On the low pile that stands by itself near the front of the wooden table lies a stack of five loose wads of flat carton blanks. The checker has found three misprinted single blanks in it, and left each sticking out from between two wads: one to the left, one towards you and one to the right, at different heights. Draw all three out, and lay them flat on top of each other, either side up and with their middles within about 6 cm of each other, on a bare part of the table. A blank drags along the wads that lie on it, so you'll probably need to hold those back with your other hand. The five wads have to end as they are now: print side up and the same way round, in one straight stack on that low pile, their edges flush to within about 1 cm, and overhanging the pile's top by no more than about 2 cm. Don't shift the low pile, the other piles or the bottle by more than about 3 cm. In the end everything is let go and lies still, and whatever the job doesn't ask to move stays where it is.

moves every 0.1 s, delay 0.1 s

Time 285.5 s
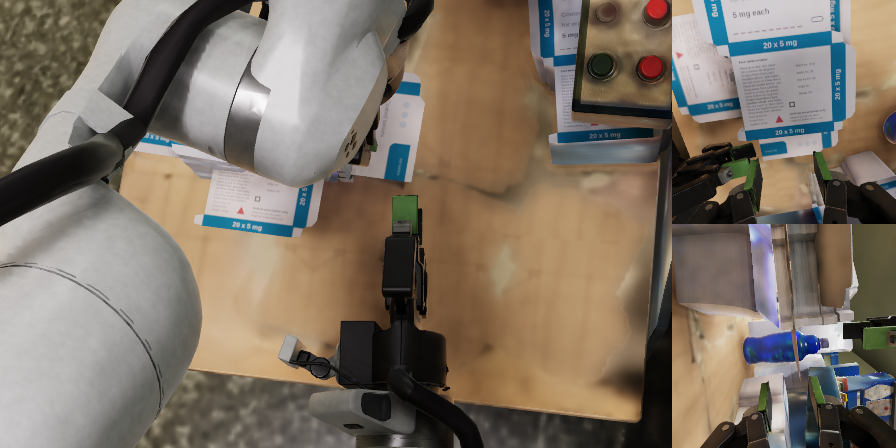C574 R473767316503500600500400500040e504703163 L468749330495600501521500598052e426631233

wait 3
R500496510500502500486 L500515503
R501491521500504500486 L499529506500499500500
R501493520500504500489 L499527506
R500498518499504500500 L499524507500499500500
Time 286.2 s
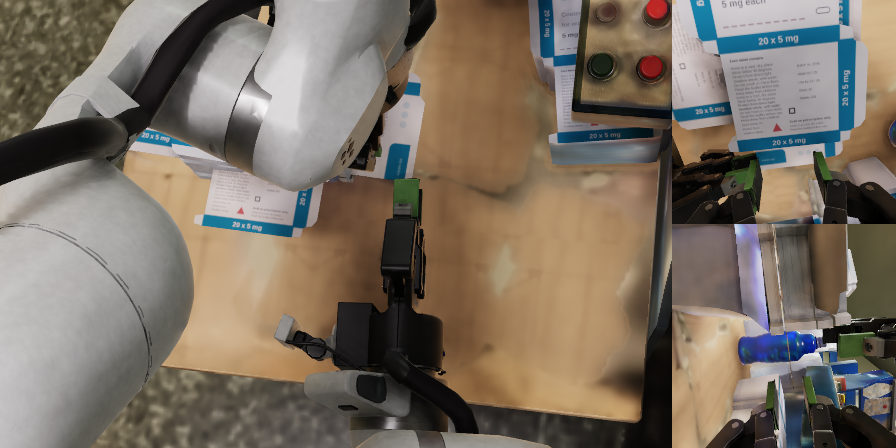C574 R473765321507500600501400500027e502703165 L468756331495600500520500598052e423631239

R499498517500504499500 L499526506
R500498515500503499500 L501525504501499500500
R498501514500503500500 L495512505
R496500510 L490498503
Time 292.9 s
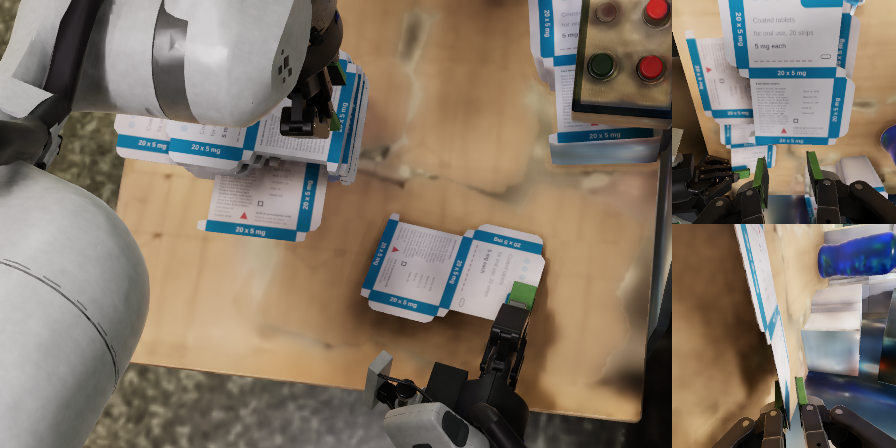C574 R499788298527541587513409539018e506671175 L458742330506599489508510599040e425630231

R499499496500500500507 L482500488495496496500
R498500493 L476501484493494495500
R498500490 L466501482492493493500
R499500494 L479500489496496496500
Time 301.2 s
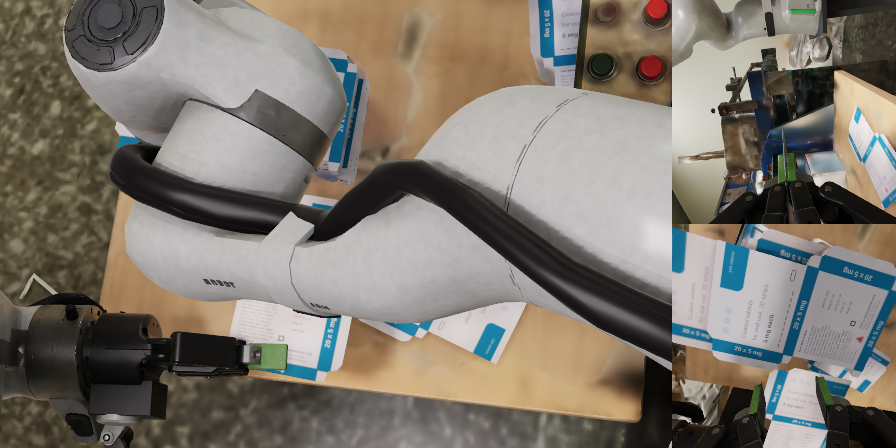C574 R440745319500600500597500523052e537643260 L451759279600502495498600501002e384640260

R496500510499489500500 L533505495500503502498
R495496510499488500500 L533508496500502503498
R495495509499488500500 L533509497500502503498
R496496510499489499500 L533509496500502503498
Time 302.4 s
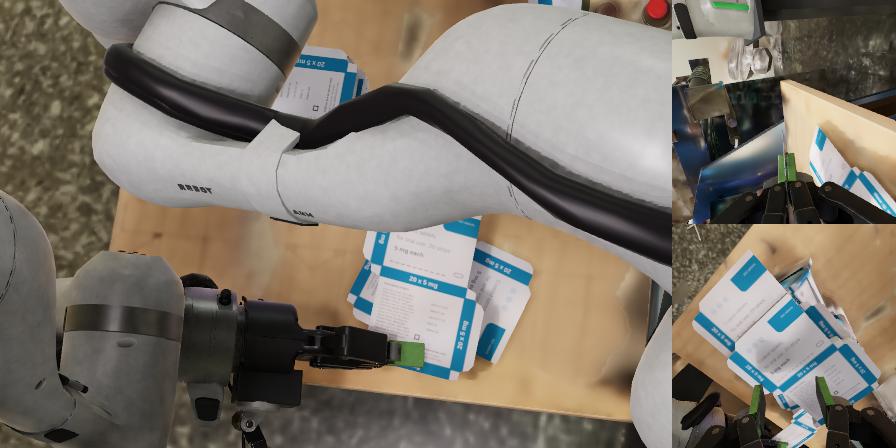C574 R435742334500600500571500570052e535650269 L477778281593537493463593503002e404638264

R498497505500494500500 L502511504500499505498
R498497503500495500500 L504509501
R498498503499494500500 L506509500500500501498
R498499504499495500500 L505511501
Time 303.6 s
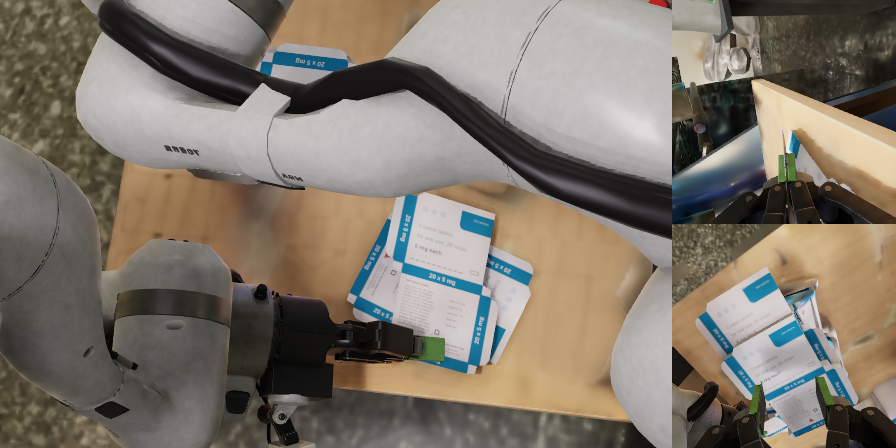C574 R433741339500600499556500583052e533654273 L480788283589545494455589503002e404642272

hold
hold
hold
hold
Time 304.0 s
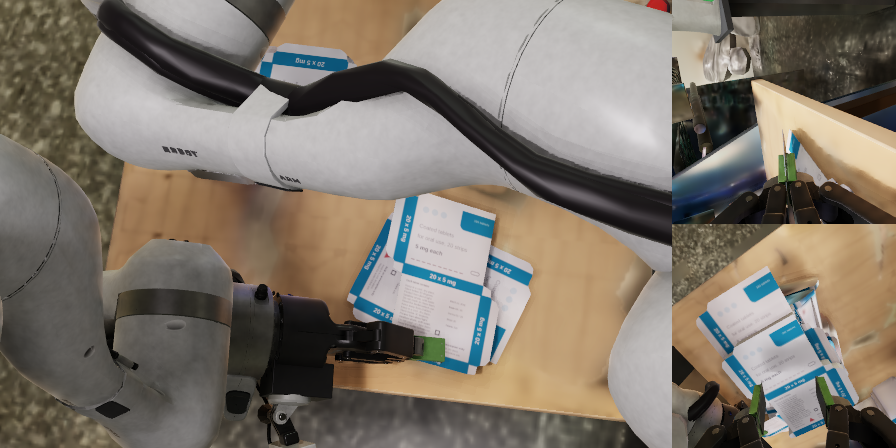C574 R434740339500600499556501583052e532654273 L480788283589545494455589503002e404642272

hold
hold
hold
L500500500500500501528
L499500500500500501528
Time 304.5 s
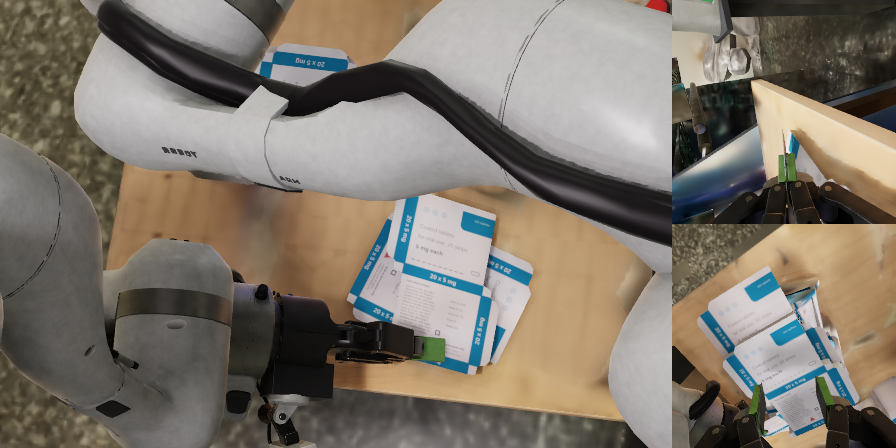C574 R434740339500600499556501583052e532654273 L480788283589545494455589503003e404643273

L494499500500500500525
L489499501500499500515
L476499501500499500505
L467499501
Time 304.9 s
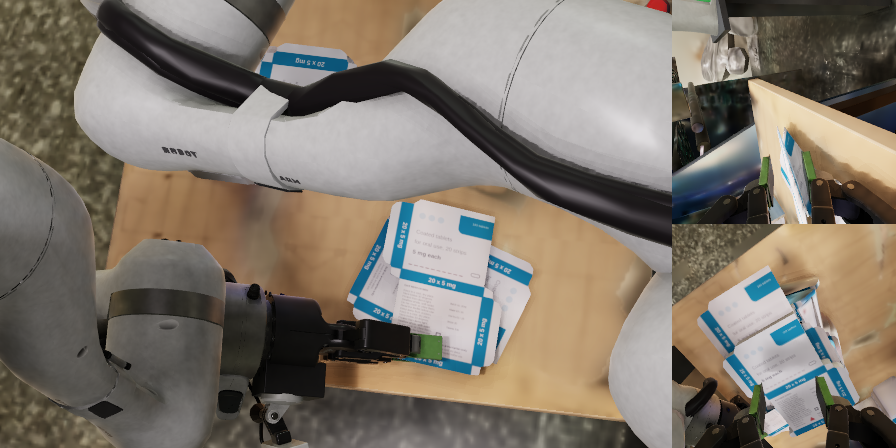C574 R434740339500600499556501583052e533654273 L476788284589546494454589503030e403642272

L466498500
L468494503500499498510
L469491507500498497510
L468489508501497496507
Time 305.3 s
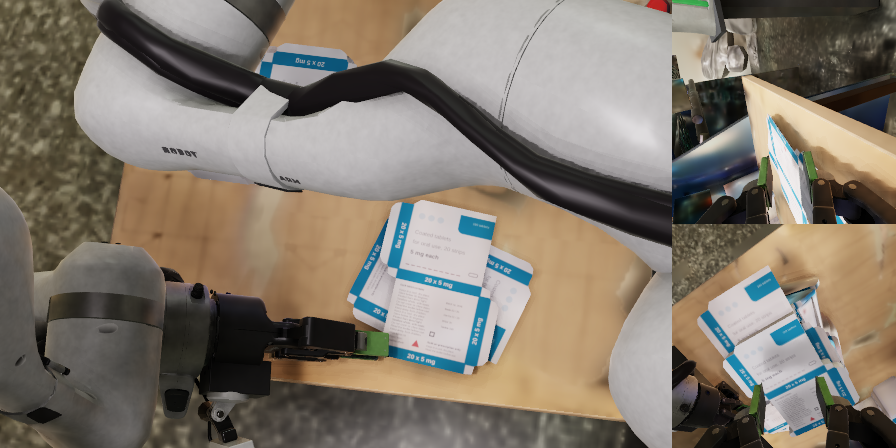C574 R434740339500600499556501583052e533654273 L464787285589545496455589502036e398641269

L470487510501496495500
L473483513501495493500
L473481515501494493500
L482487509501496495500
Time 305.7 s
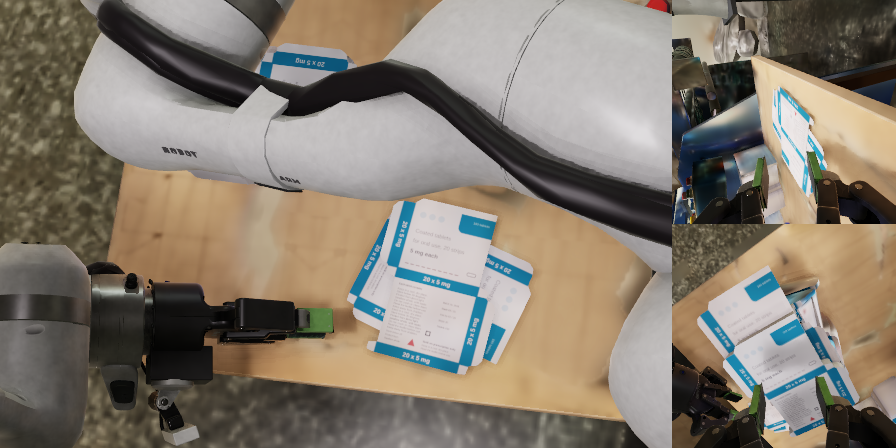C574 R434740339500600499556501583052e533654273 L450781292593536504464593501040e392640265

R499500500500497500500 L482488508501496496500
R499500501500494500500 L478485513501495495500
R499500501500494500500 L470480516501494493500
R499500502500496500500 L480487509500497495500
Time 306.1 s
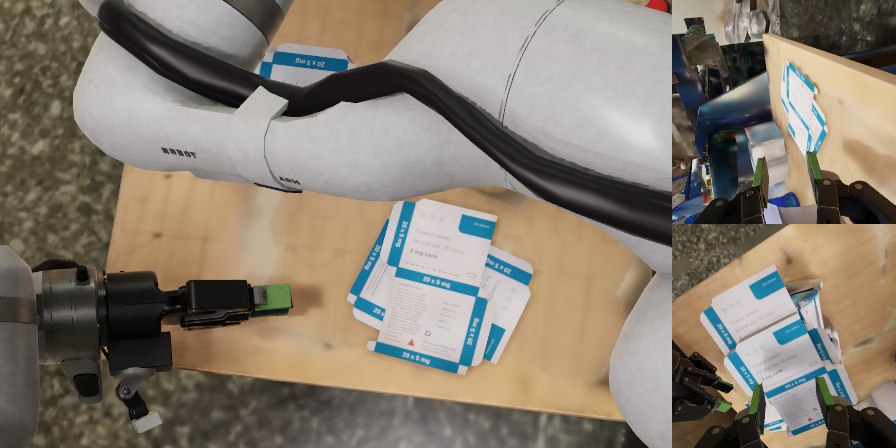C574 R433740338500600499551501586052e533654273 L442776296595530510470595500040e388639262

R498500502500496500500 L483488509500497495500
R498500502500495500500 L480486513501495494500
R498500502500494500500 L470481516502493493500
R499500501500496500500 L480489509501496495500
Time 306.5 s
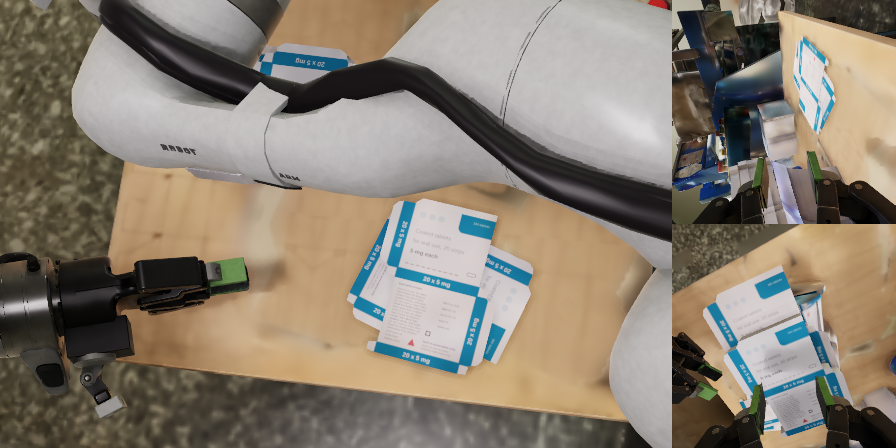C574 R433740339500600499545501589052e532655273 L433770302596522518477597499040e384640260

R497501501500496500500 L484489511500497495500
R495502502500495500500 L481487516500495495500
R494503502500494500500 L471483520501493494500
R496502502501496500500 L482489511501496496500
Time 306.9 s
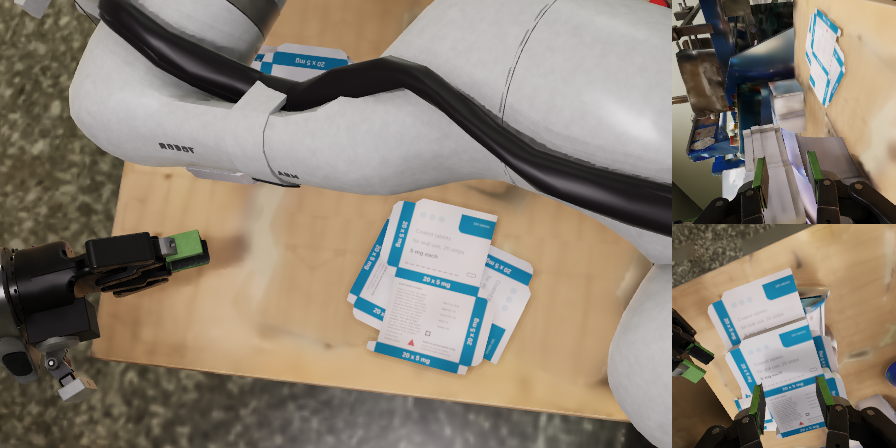C574 R432740339500600499538501592052e532655274 L424764308596515525485599498040e380641259

R493502502501496500500 L485491513501497496500
R489504502500495500500 L481489520501496495500
R486506503500494500500 L474486525501495494500
R491505503500496499500 L483492516501497496500
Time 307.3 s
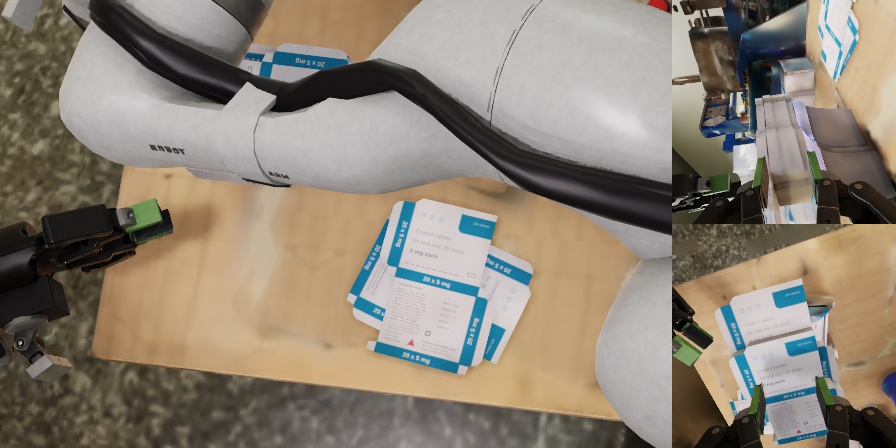C574 R428742339500600499530501595052e530658275 L414759316595508532492600499040e377642259

R490504503501497499500 L488494518501497497500
R486506503501496500500 L486493525500496497500
R482509503500495500500 L481492530500496497500
R488507503500497500500 L487495521500498498500
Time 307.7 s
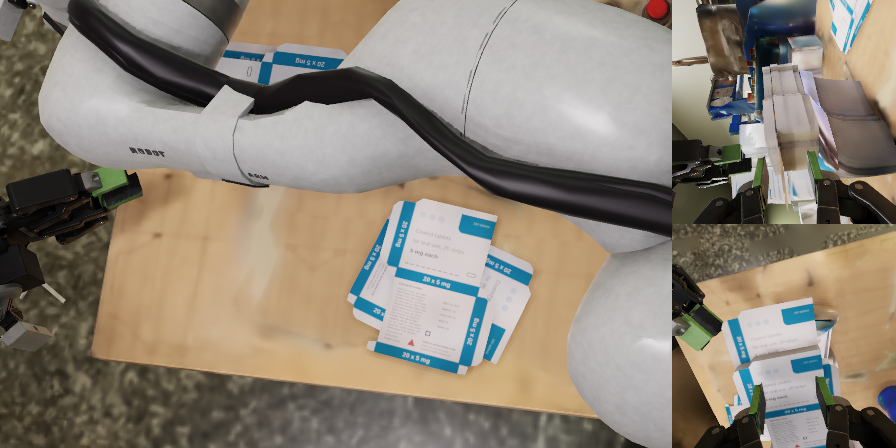C574 R424743339500600499525501597052e526662277 L409757324593504536496600499040e374644261

R491503504500498499500 L492497517501498498500
R492503503501498500500 L493497517
R491505502500498500500 L493497517500498498500
R492506502500498500500 L494497513
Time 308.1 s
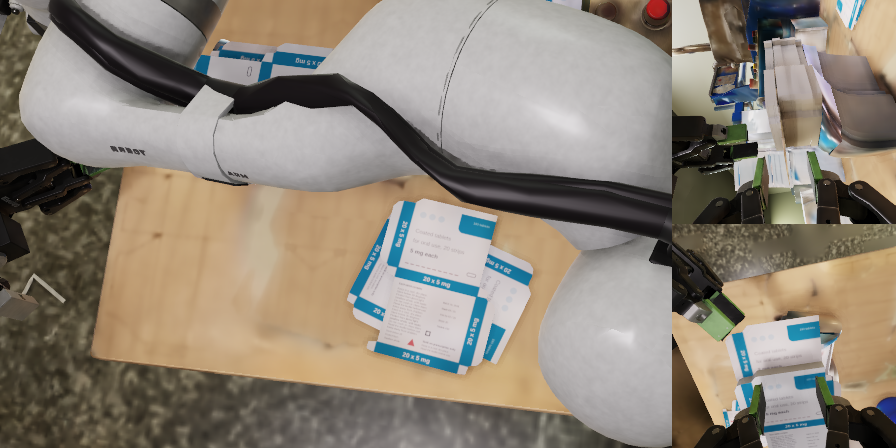C574 R420745340500600499522501598052e523666278 L405755331592502538498600500040e372646263

R494503503 L495498510
R495502502501499499500 L496498509500499499500
R496502502 L497498508
R496502502500499500500 L498499507
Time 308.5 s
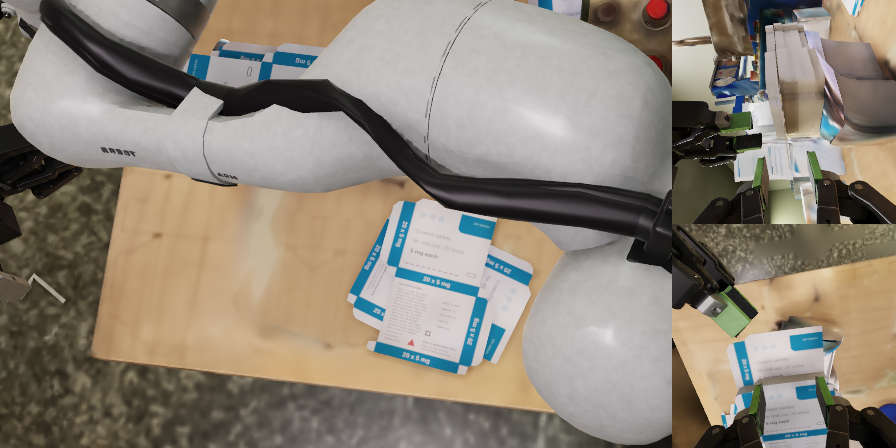C574 R418746340501600499519501598052e520669278 L403755336592501540499600499040e371648264

R496503502 L497498508501499499500
R496503502500499500500 L497498508
R496502500 L498499505
R498501501 L499499502
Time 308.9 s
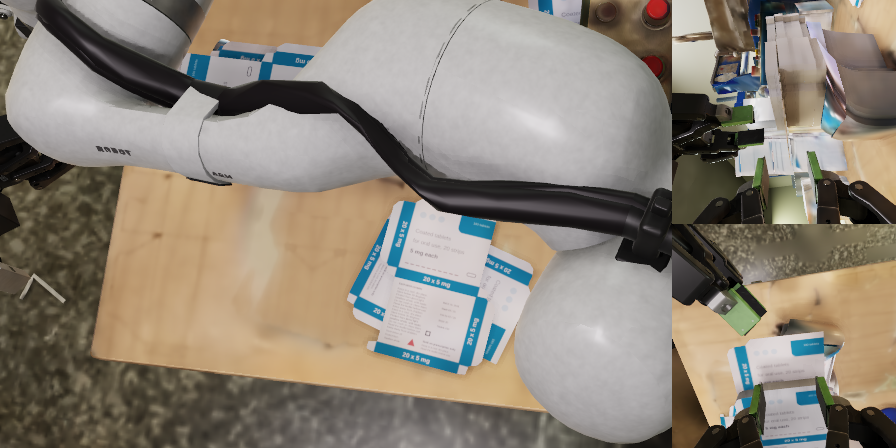C574 R417747341500600498518501598052e519670278 L402755338591500540500600500040e371649265

R499501502
R500501502
R499501501
hold
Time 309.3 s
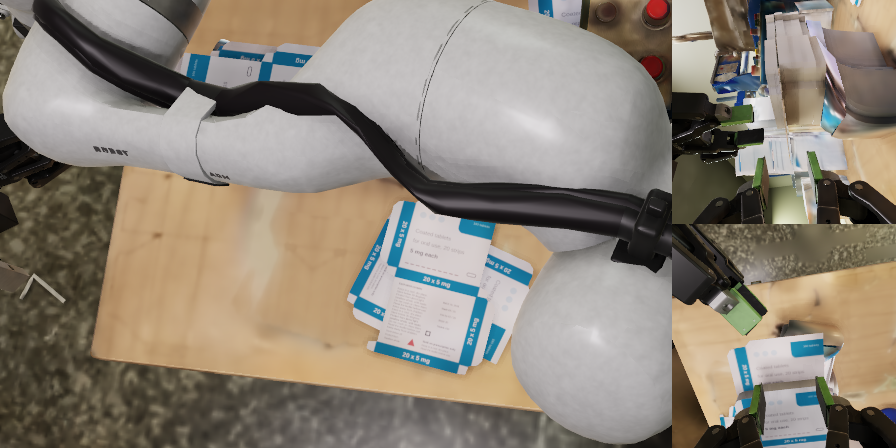C574 R417747341500600499518501598052e519670278 L402754338591500540500600500040e370649265

hold
hold
hold
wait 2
R501508500 L510500505500500500486
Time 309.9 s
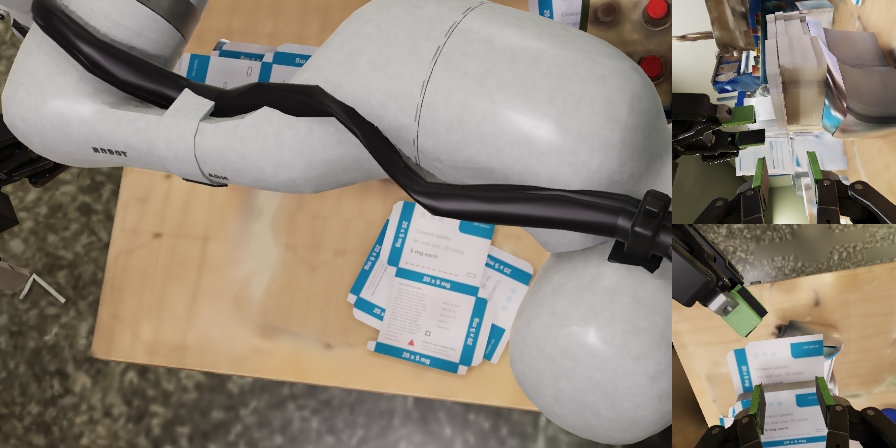C574 R416747341500600499518501598052e519671278 L402754338591500540500600500040e371649265

R502515500 L519501509500500500486
R502520500 L524503512499500501490
R502518500 L522503511
R504508499 L515501507
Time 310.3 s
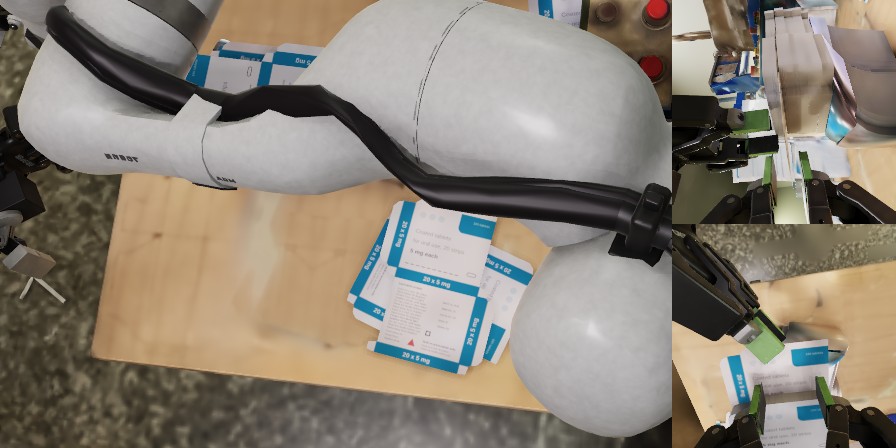C574 R417754341501600499518501598052e520671279 L410755342592500540500600500025e373648267

R506502499 L512501505
R506498499 L505501503501499500475
R503499498 L502501501500500500475
L500501499500500500478
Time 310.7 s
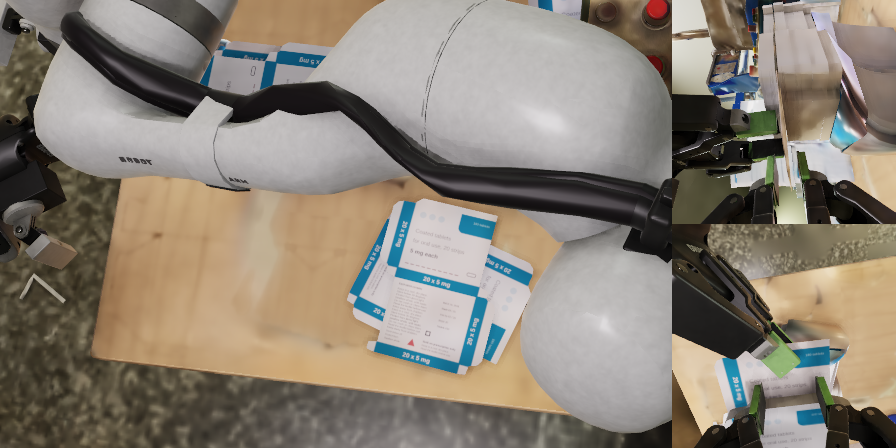C574 R419754341501600499518501598052e521670279 L413755343591500541500600500016e374648267

L499501500500500501489
hold
hold
hold
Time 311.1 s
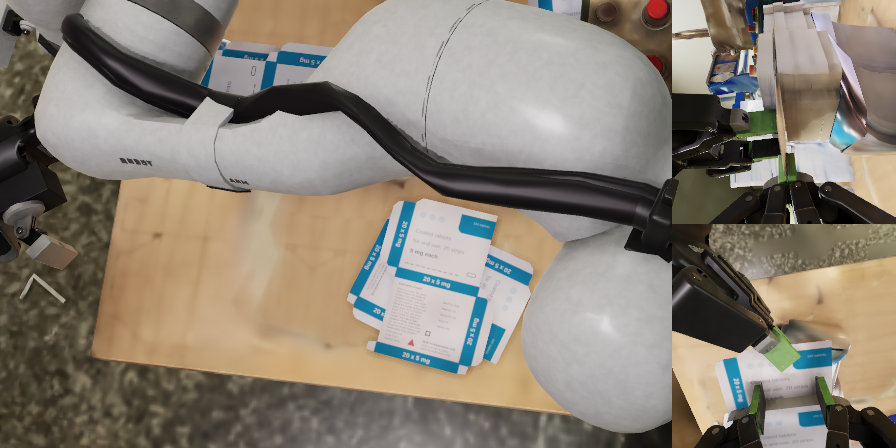C574 R419754341501600499518501598052e521670279 L413755343591500541500600500002e374648267

hold
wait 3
L494500501
L487500502
L474500504
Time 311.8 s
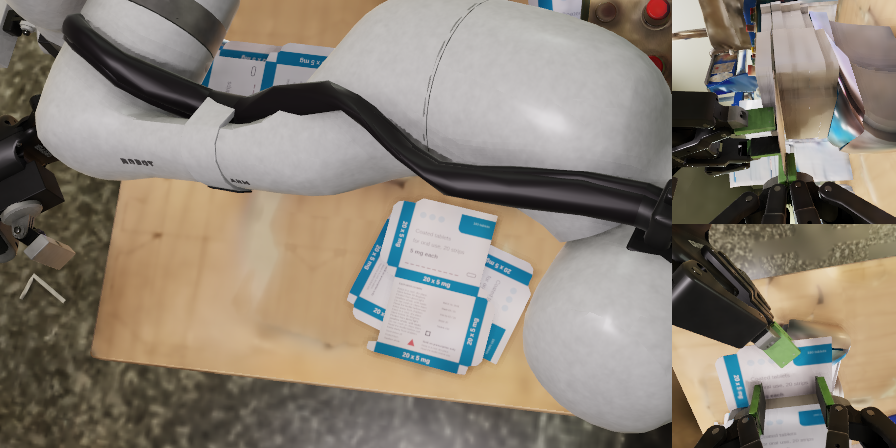C574 R419754340500600499518501598052e521670279 L411755344591501541499600500002e373649267

L467500505
L477499503
L479499504
L474499506
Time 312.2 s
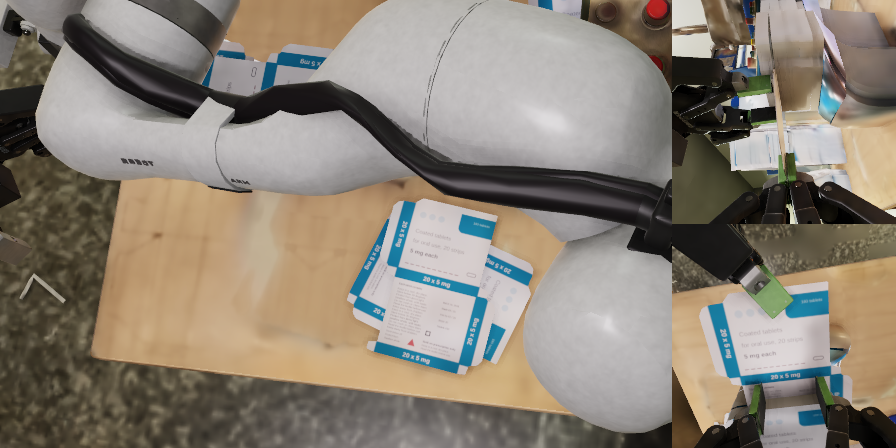C574 R419754340500600499518501598052e521670279 L401755345591501541499600500002e369651268

L473499505
L474499503
L475500505
R497500501 L472499505
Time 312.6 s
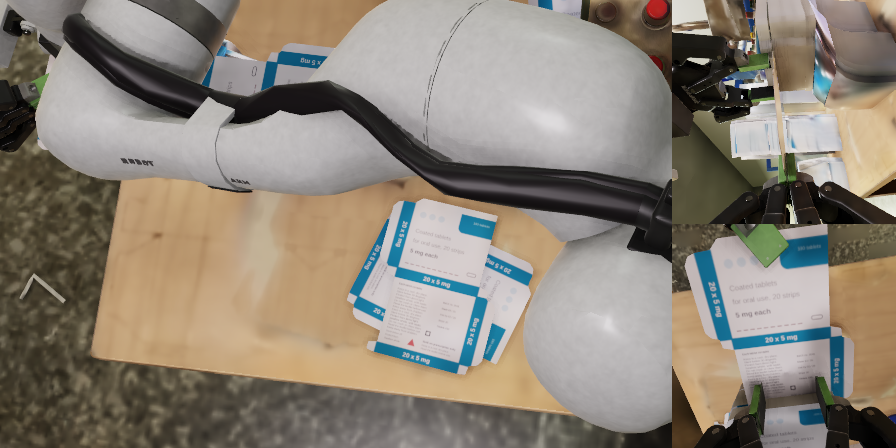C574 R419754340500600499518501598052e521670279 L389755348591501541498600500002e366654268

R495500501 L477499502
R495488502 L487492489
R497476502 L490485477500500499498
R499468501 L489480468500498500498
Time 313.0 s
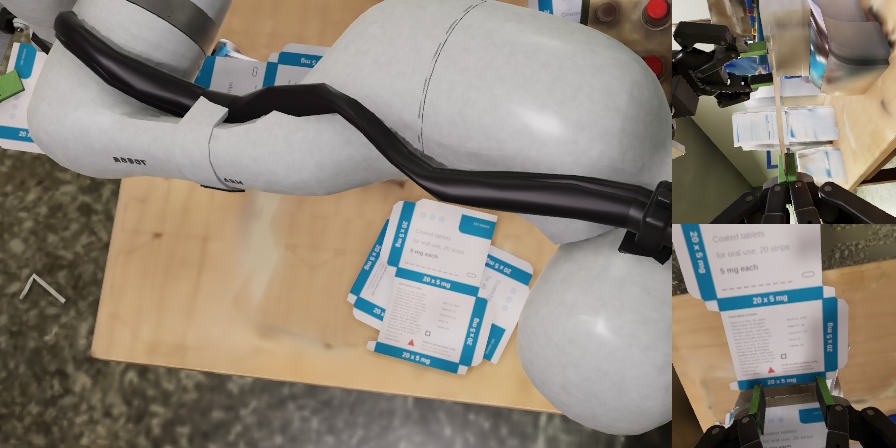C574 R418750341500600499518501598052e520670279 L381753345591501541499600500002e364655267

R500479499 L494486477
R508486501 L506489479
R517486503 L514489476500502499498
R523479503 L515485467
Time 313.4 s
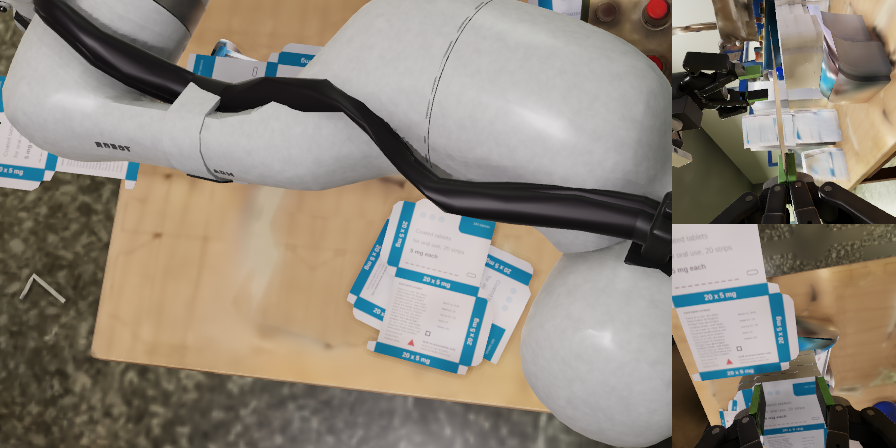C574 R421742342501600499518501598052e522667277 L381748334591501542499600500002e367649260

R514486500 L508488479500501500498
R513492500 L515493483500502500498
R517491502 L524494483500504500498
R526484504 L531491476500504500498
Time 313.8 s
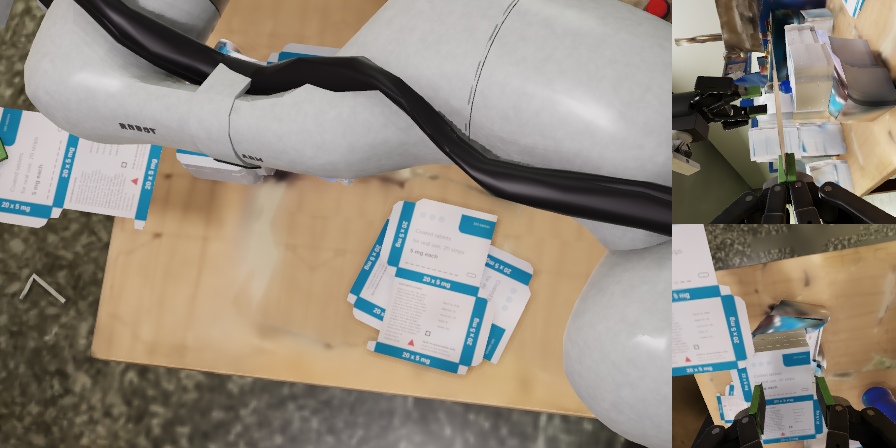C574 R427737342501600499518501598052e527661277 L385745326592502540498600500002e371644256

R518488501 L520492483
R515492500 L520498486500502500498
R517491502 L526500484500503500498
R526484504 L534499480500503500498
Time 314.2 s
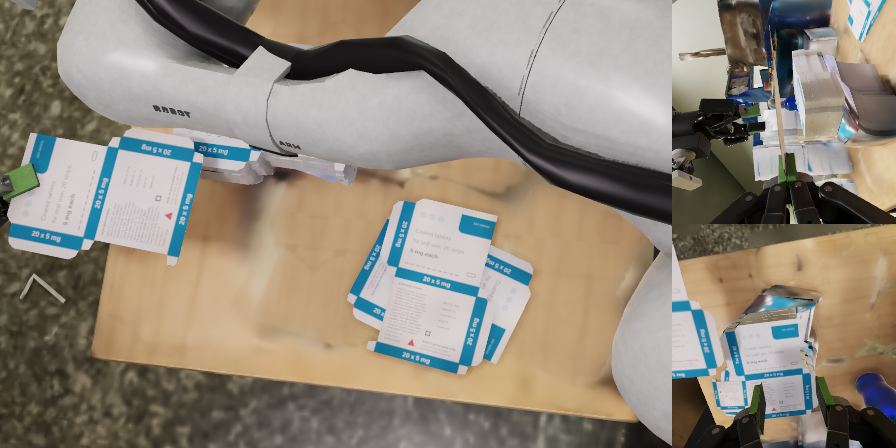C574 R436732344501600499518501598052e533655274 L395743319593502536498600500002e377640252

R517488501e510485489 L523498486
R515491500e508488489 L522502489499501501498
R517490502 L527507490499502501498
R525484505 L536508488500503501498
